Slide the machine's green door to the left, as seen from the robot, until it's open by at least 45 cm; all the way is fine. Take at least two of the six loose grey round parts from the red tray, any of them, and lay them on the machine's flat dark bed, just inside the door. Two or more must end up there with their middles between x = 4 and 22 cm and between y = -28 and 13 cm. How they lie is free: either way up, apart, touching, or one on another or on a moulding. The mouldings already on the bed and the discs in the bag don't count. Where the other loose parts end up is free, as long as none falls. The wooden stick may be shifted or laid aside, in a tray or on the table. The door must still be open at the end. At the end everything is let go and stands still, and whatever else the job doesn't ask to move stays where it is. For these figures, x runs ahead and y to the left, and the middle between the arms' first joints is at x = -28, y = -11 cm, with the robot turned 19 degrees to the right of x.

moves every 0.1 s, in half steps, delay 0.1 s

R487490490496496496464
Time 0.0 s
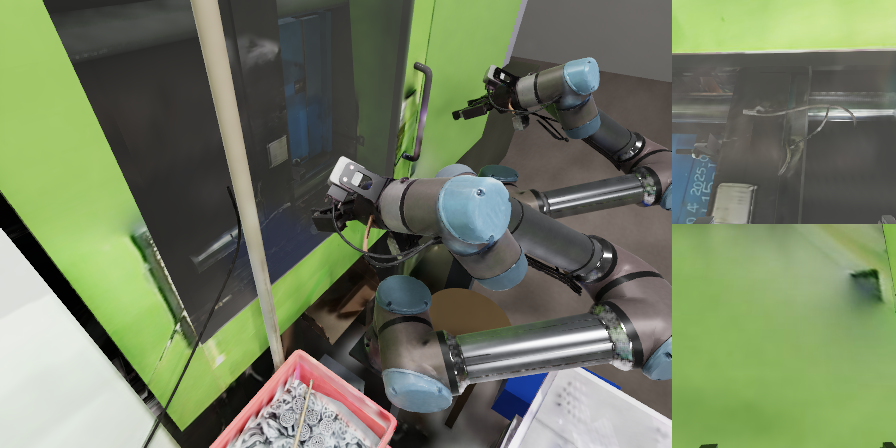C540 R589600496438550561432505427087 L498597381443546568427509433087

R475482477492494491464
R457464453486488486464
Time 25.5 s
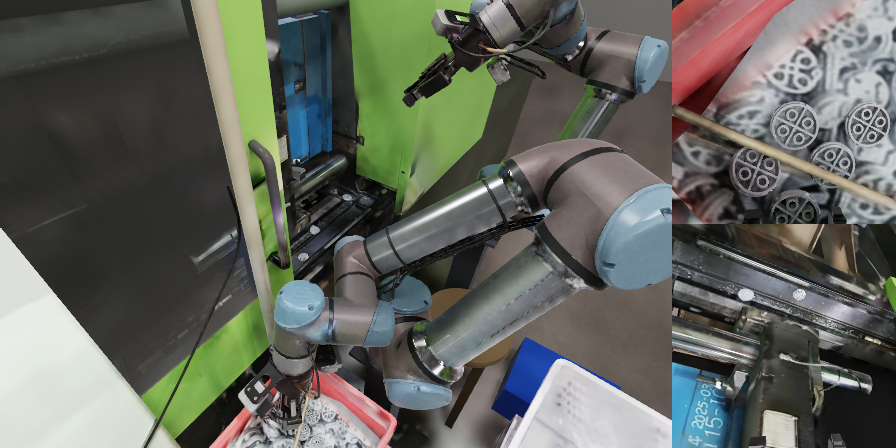C540 R537567430432571518475500403038 L475688320485597483525487404039

L500508500
L500508500
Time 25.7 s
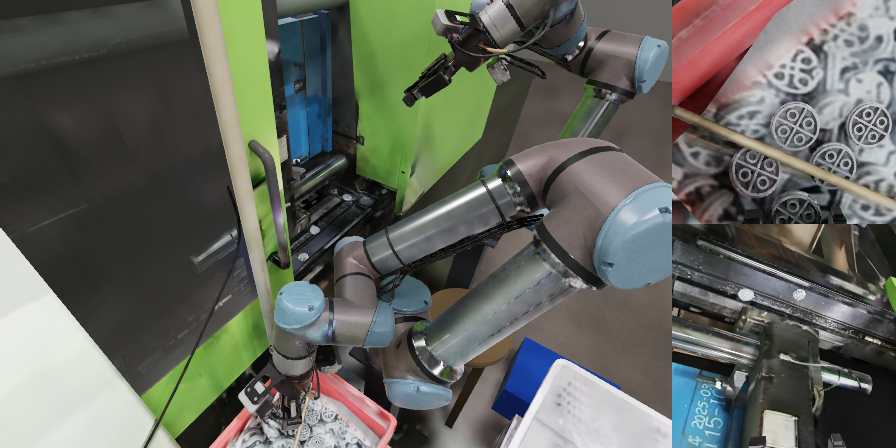C540 R537567430432571518475500403038 L475688320485597483525487404039

L500510500
L500508500
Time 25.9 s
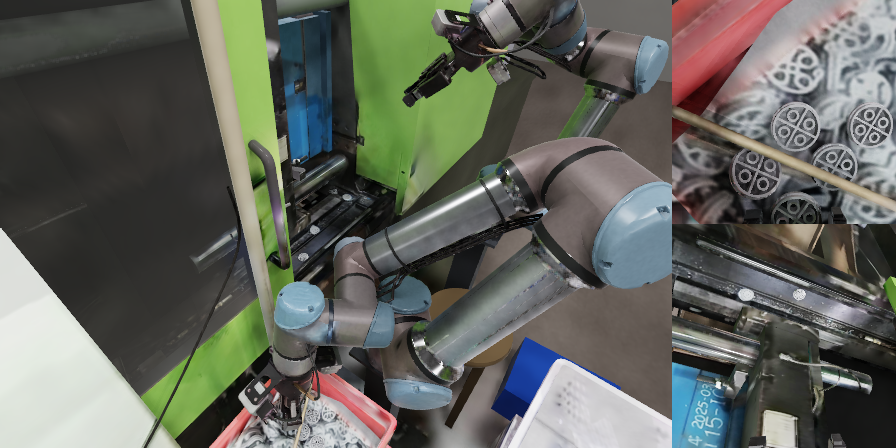C540 R537567430432571518475500403038 L475689320485597483525487404039

L500506500
hold
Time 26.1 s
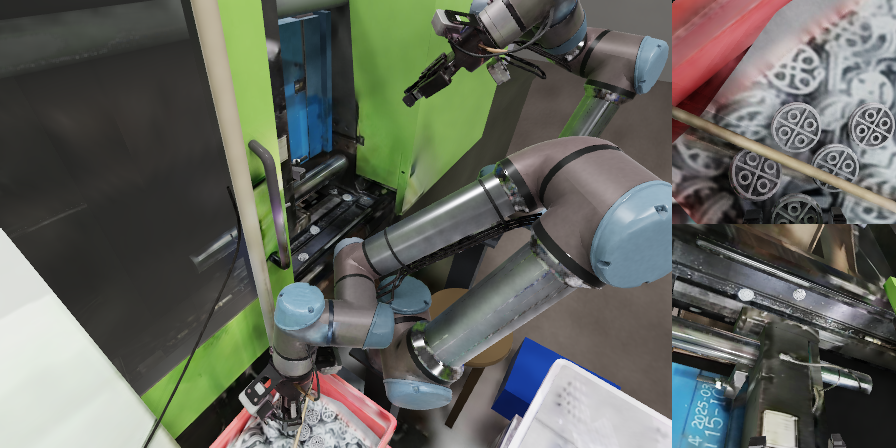C540 R537567430432571518475500403038 L475689320485597483525487404039

hold
hold
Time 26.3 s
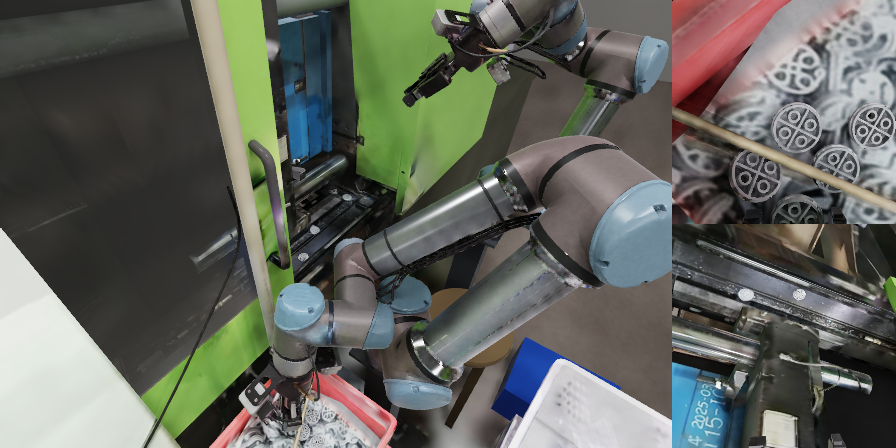C540 R537567430432571518475500403038 L475690320485597483525487404039

hold
hold
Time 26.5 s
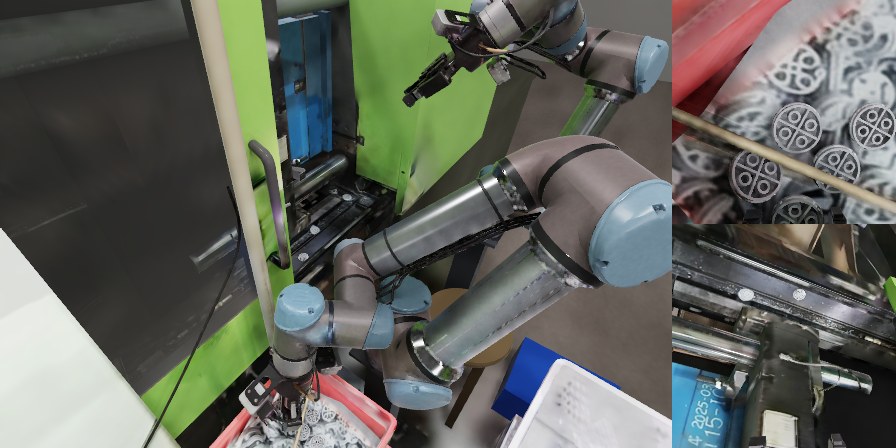C540 R537567430432571518475500403038 L475690320485597483525487404039

hold
L500498500500500500461
L500498500500500500461
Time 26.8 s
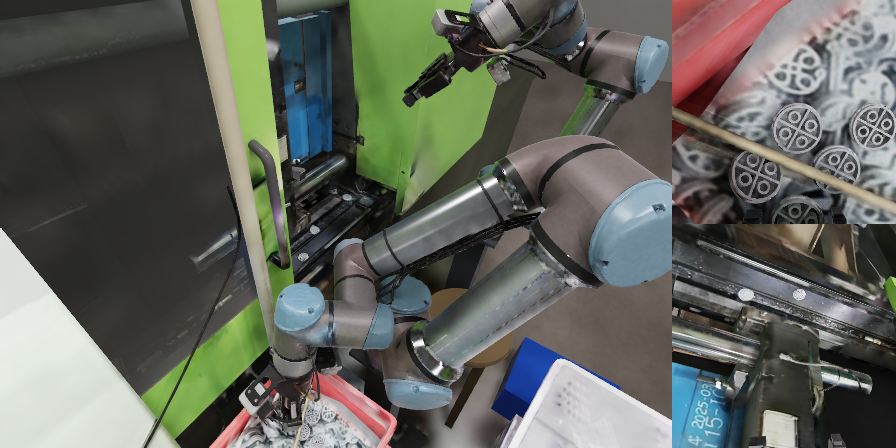C540 R537567430432571518475500403038 L475690320485597483525487404039

L500498500500502500461
L500496500
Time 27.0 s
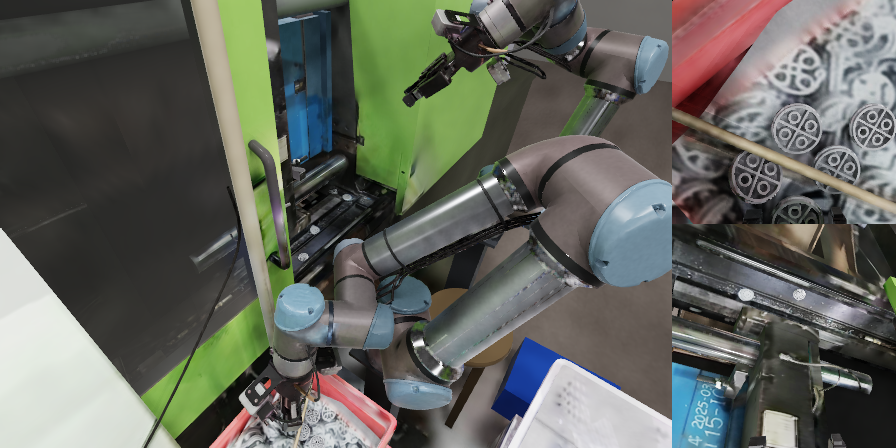C540 R537567430432571518475500403038 L475690320485597483525487404034

L500496500500502500471
L500496500500500500472
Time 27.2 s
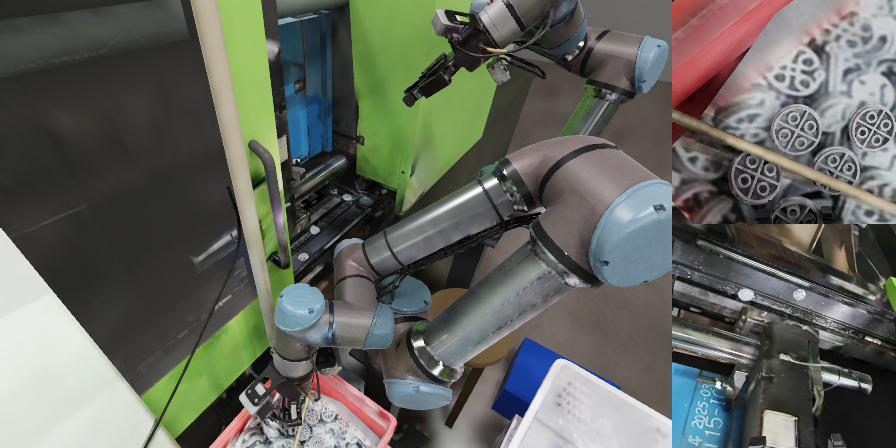C540 R537567430432571518475500403038 L475690320485597483524487404028

L500498500500500500472
hold
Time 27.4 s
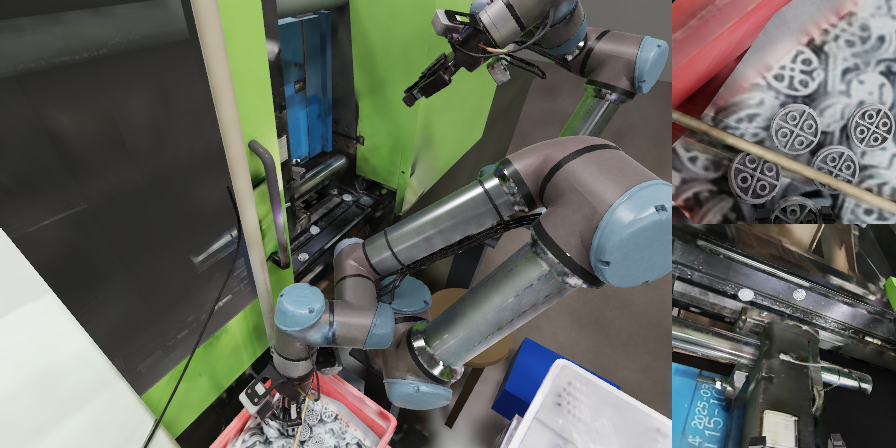C540 R537567430432571518475500403038 L475689320485597483524487404028

hold
hold
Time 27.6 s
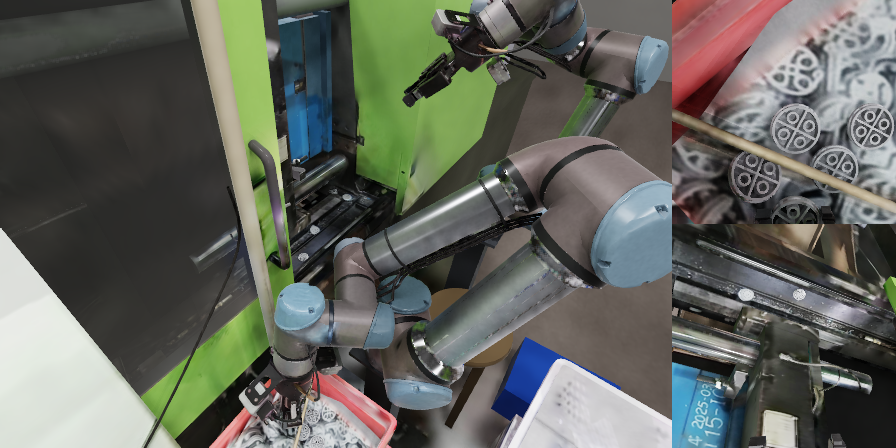C540 R537567430432571518475500403038 L475689320485597483524487404028

L500484500
L500468500
L524444507508502500490
L548424515518504502490
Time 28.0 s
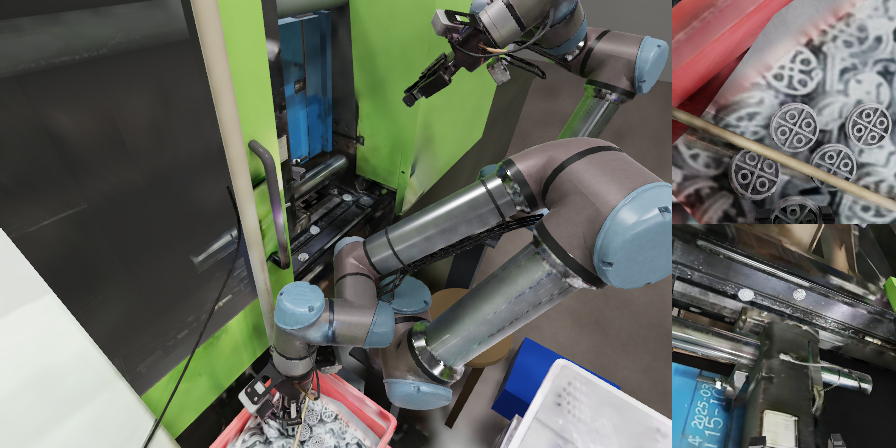C540 R537567430432571518475500403038 L476688320485597483524487404028

L581416552534510506490
L608412585548514509490
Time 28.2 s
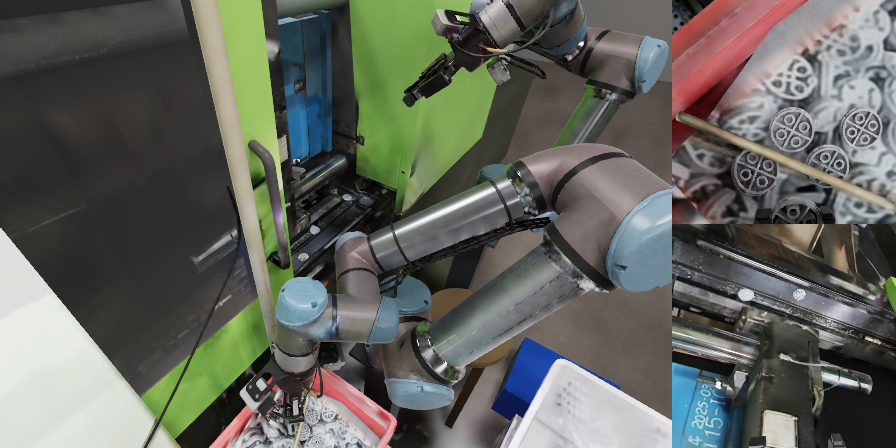C540 R537567430432571518475500403038 L478684321484598486524490403028

L611420629555522511490
L607428661559530512490
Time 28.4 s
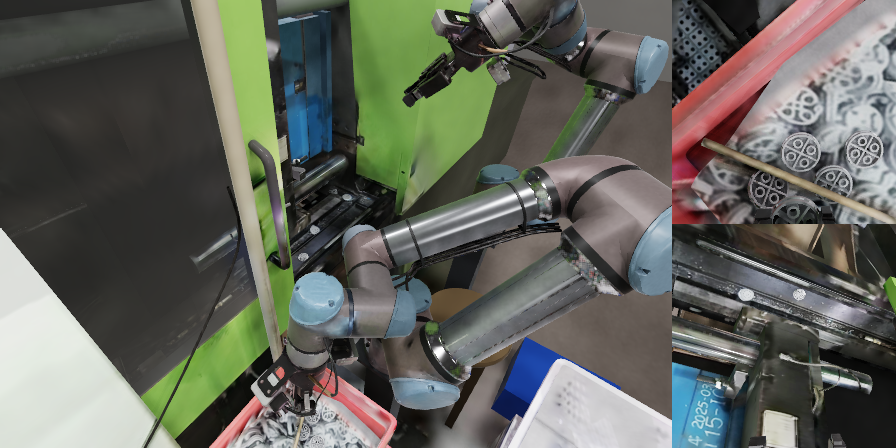C540 R537567430432571518475500403038 L484678325483598495521499402028

L591438688561538511490
L579446702559546509490
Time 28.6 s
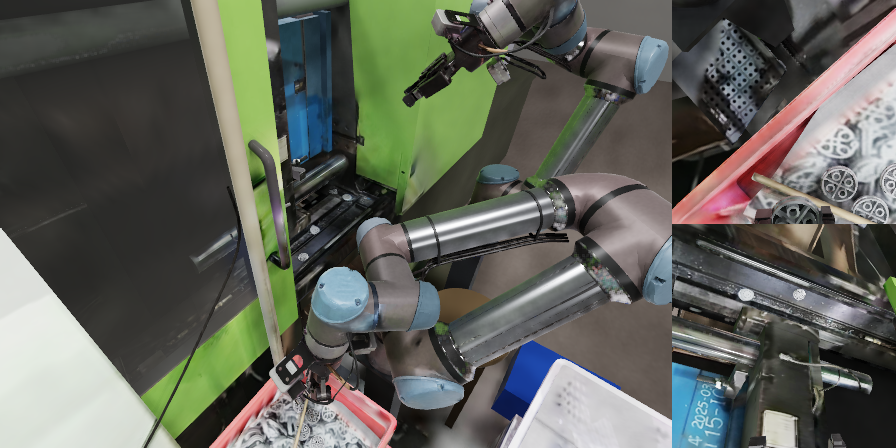C540 R537567430432571518475500403038 L490674334480598508516512402028

L571454710555554502490
L569460712552562496490
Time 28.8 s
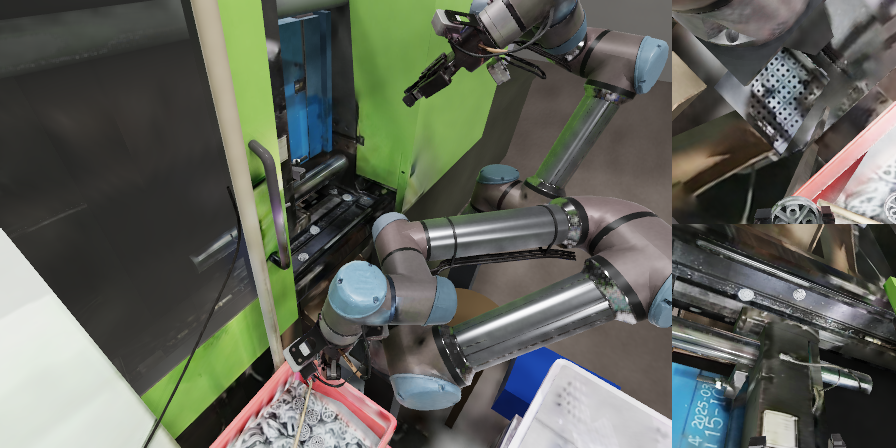C540 R537567430432571518475500403038 L495670346480595522507524403028

L572466700545566489490
L577470688538570485490
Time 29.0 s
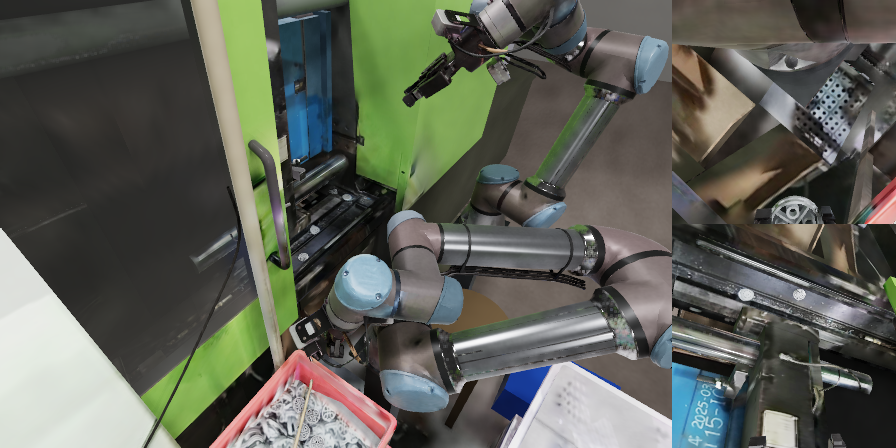C540 R537567430432571518475500403038 L498668359483592535495535406028

L575474667527572482490
L576478650519572482490
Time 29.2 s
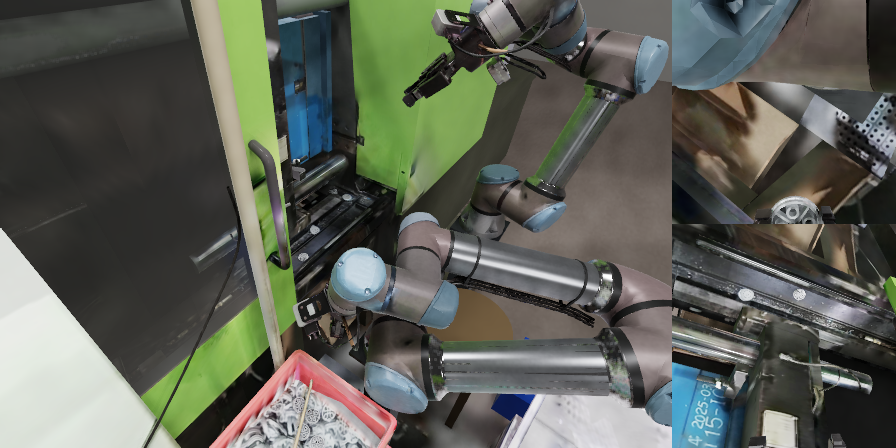C540 R537567430432571518475500403038 L502666371491589545483543411028

L569482634509570483490
L563486623503568486490
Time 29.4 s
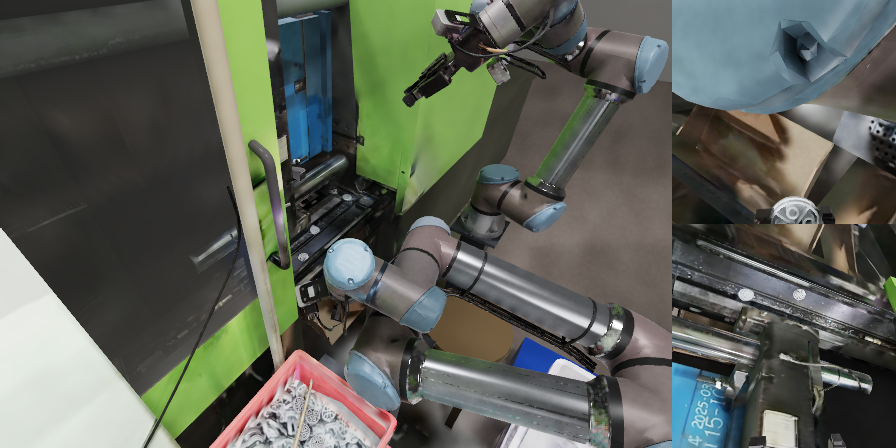C540 R537567430432571518475500403038 L507664382504587550469548418028

L549488620494564491490
L536490621490560498490
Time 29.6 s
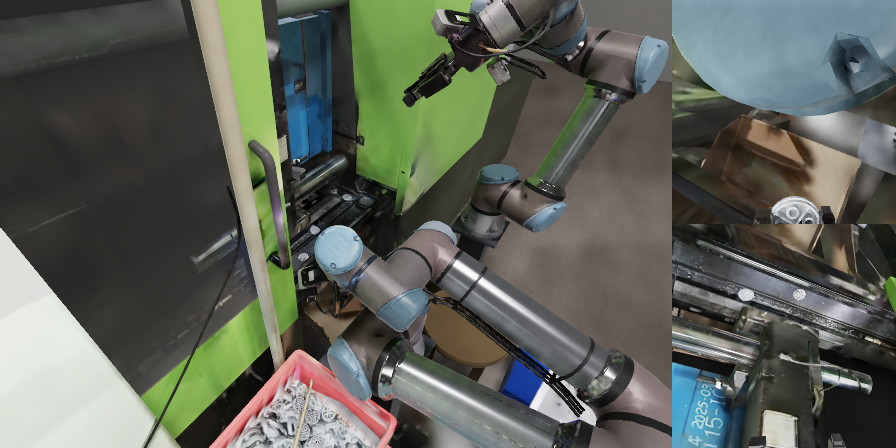C540 R537567430432571518475500403038 L510663388511586549461549422028

L501494639483550514490
L468496657478540527490
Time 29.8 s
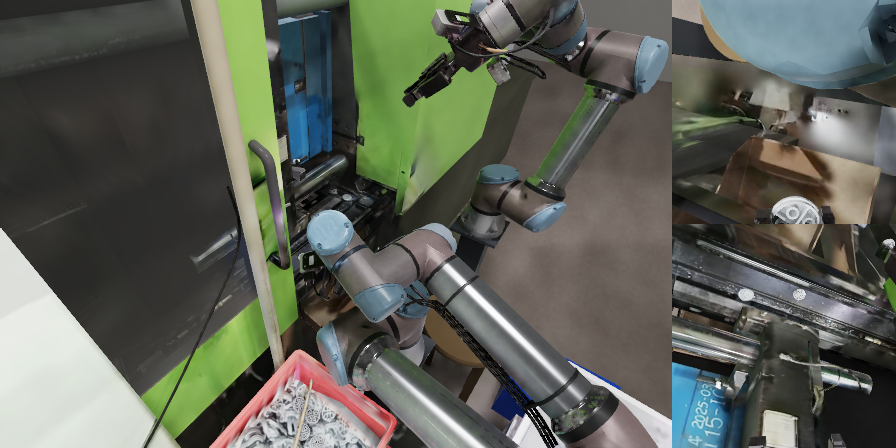C540 R537567430432571518475500403038 L513662397519587545450548428028

L423504662475522538490
L387510660474506548490
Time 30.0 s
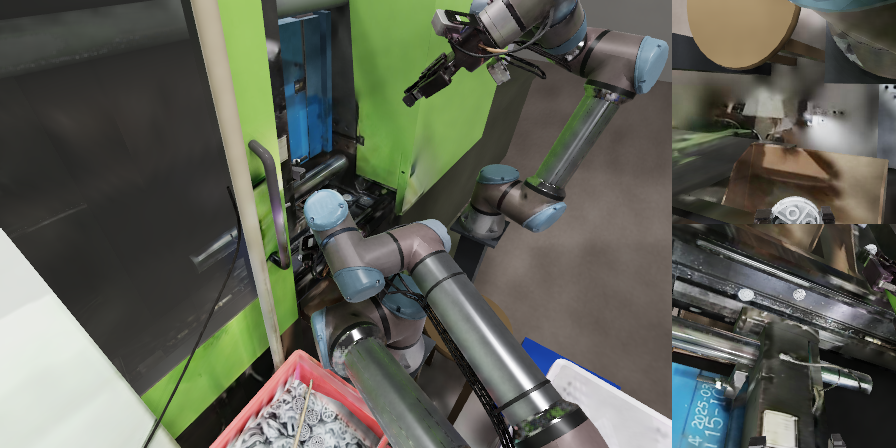C540 R537567430432571518475500403038 L511662403518590540443543430028

L351526639472494549490
L327538618471484551490
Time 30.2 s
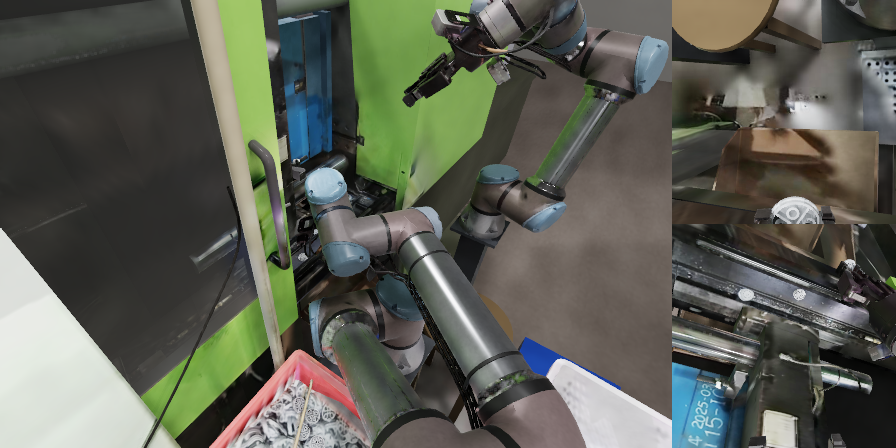C540 R537567430432571518475500403038 L505663413510593535438534429028

L316564589471482545490
L310584565468480539490
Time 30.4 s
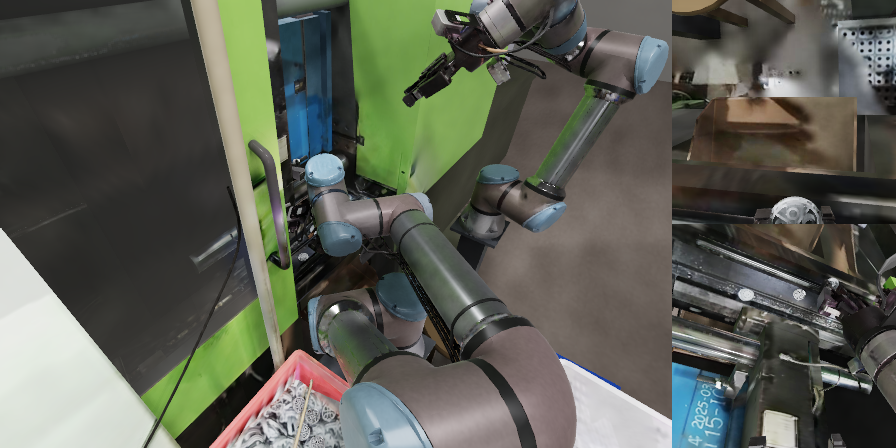C540 R537567430432571518475500403038 L495664420500595530437523426028

L334604541473482529490
L360620525476486521490
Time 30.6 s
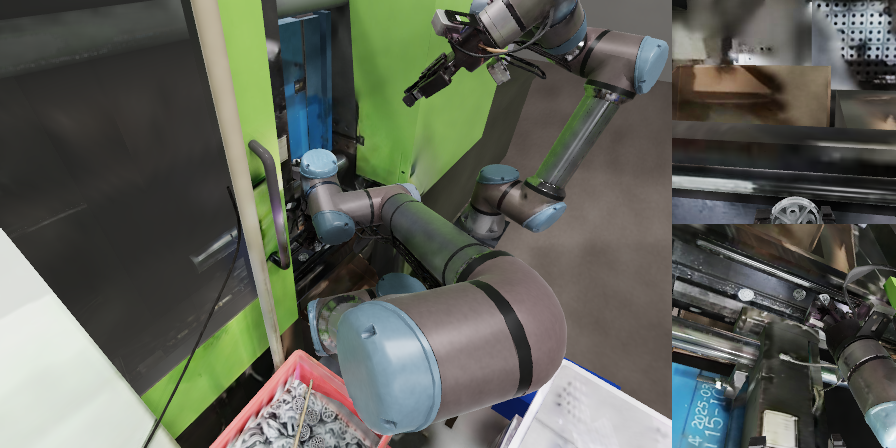C540 R537567430432571518475500403038 L481670426488597522439510421028

L402618511483492511490
L436612503487496507490
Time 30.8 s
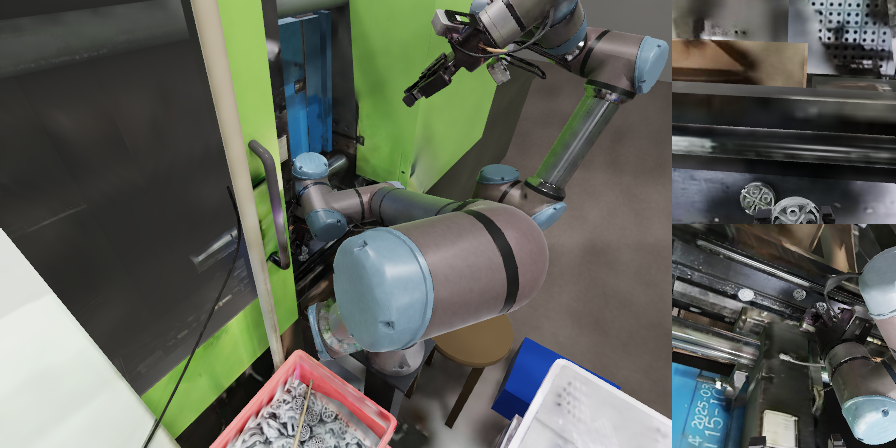C540 R537567430432571518475500403038 L475675427485597518441506419028

L466594497493498504490
L483576497
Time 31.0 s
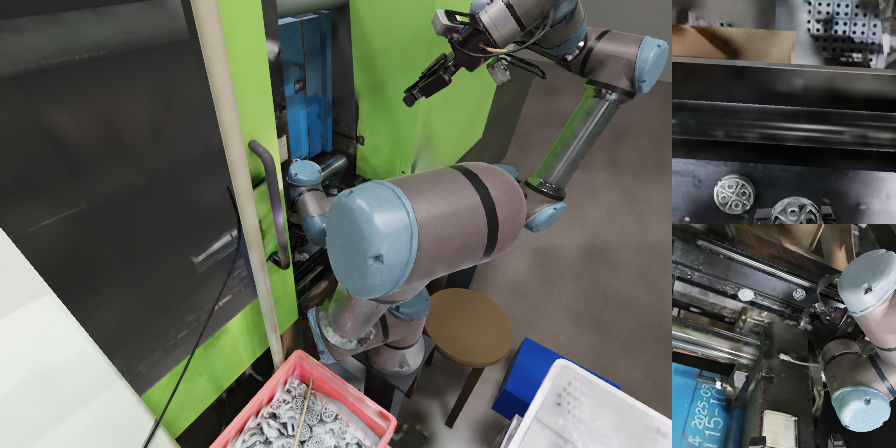C540 R537567430432571518475500403038 L470682428483597515442503419028

L493556496
L497540497
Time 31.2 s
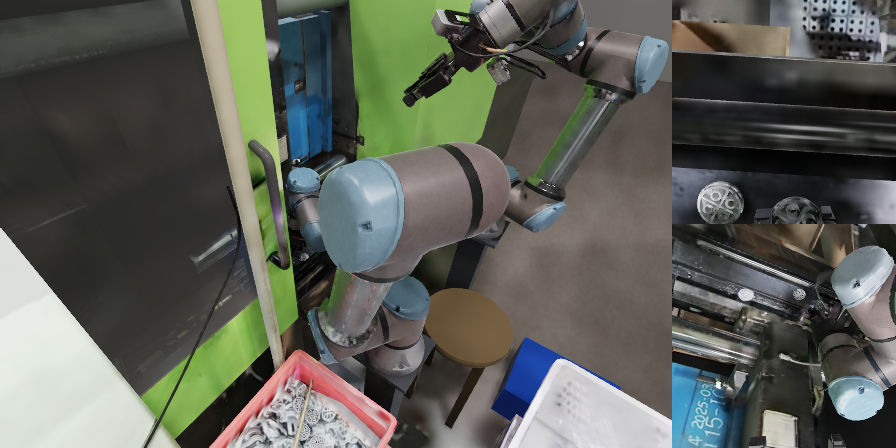C540 R537567430432571518475500403038 L469687428482597514442501418028

L499526496
L500516497
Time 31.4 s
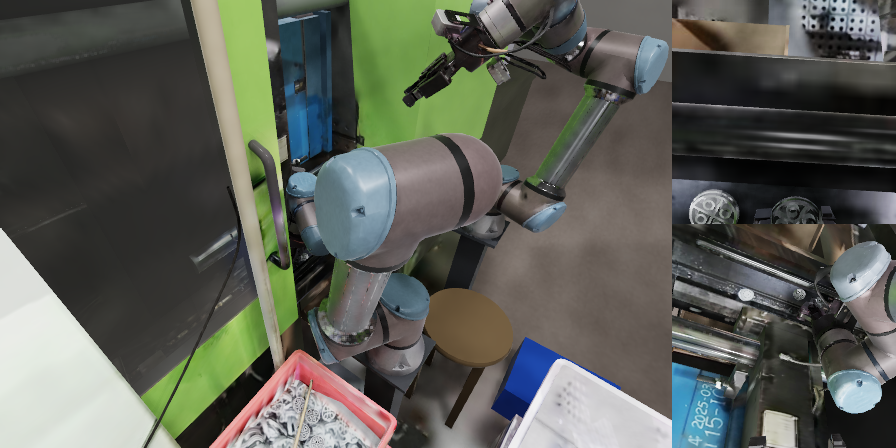C540 R537567430432571518475500403038 L469689428482597514442501418028

L500510497
L500506497
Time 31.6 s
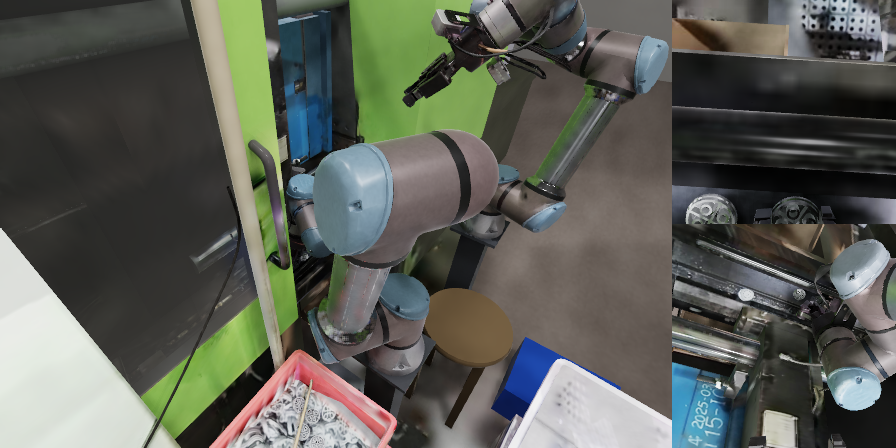C540 R537567430432571518475500403038 L469690427482597514442501418028

L500504497
hold
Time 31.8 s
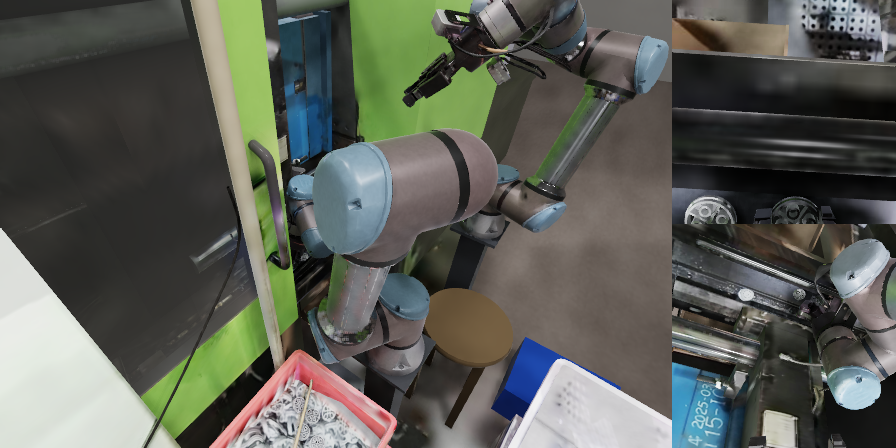C540 R537567430432571518475500403038 L469691427482597514442501418028

hold
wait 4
L499498501500500500514
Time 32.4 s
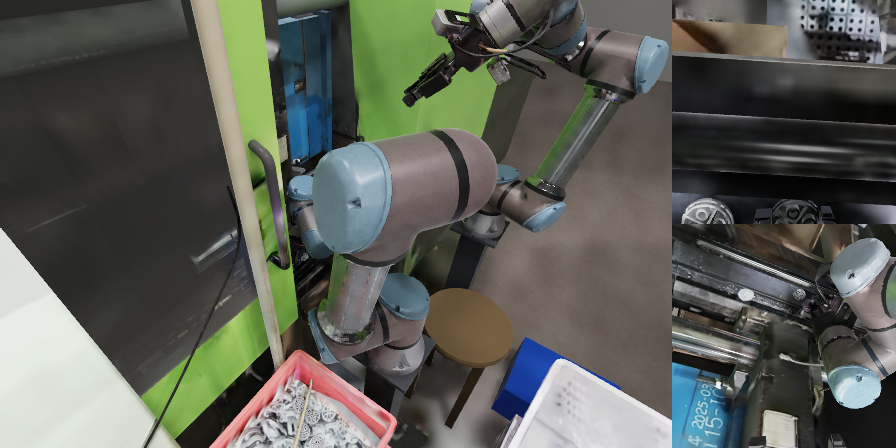C540 R537567430432571518475500403038 L469691427482597514442501418028

L499498501500500500511
L499484501500500500511
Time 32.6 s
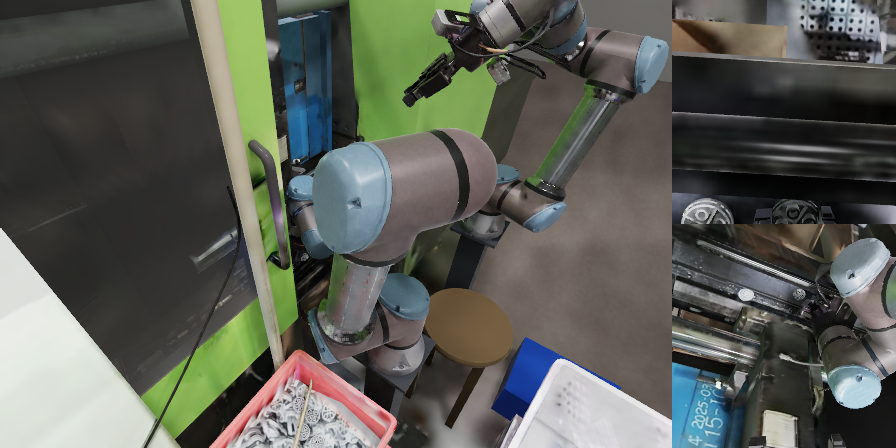C540 R537567430432571518475500403038 L469691427482597514442501418028

L499470501500500500511
L501436501500500500510
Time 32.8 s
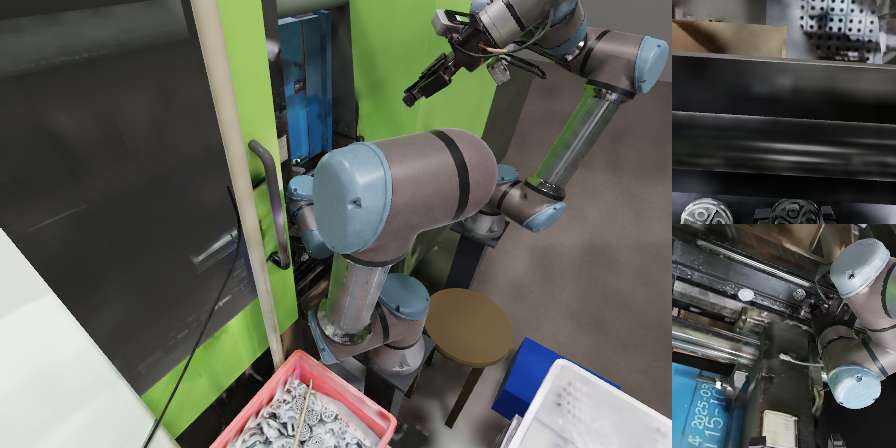C540 R537567430432571518475500403038 L469691427482597514442501418034

L501408501
L501384501
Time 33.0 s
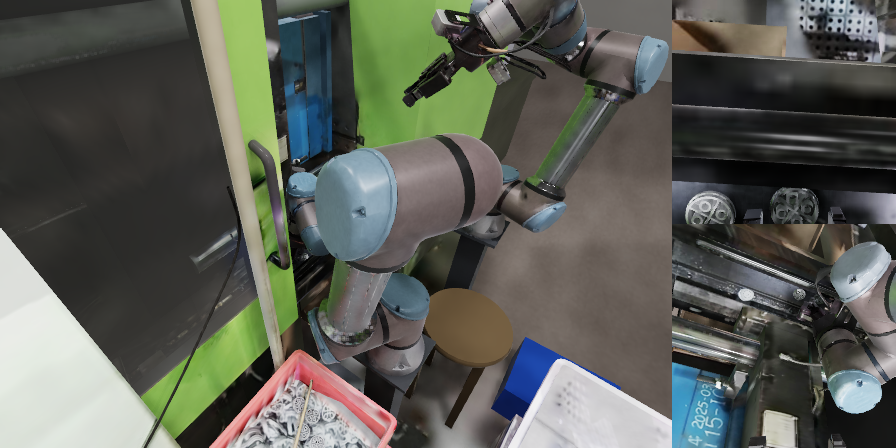C540 R537567430432571518475500403038 L469688427482597514442501418039

L501370501
L500378500
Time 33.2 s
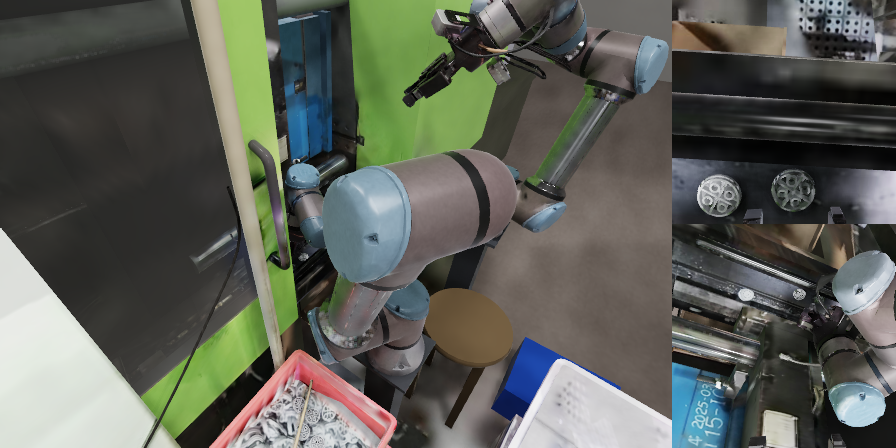C540 R537567430432571518475500403038 L469682427482597514442501418039

L500392500
L501422499
